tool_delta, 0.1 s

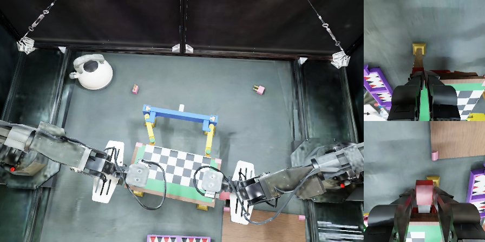R 142 812 75, -25 97 1, -20 -4 -98, 25. L -151 792 121, 25 97 -5, 19 0 98, 0. Camera 924, 1 94 35, 100 -1 0

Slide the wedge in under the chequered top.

R487498500500498500496 L500500500500500500500
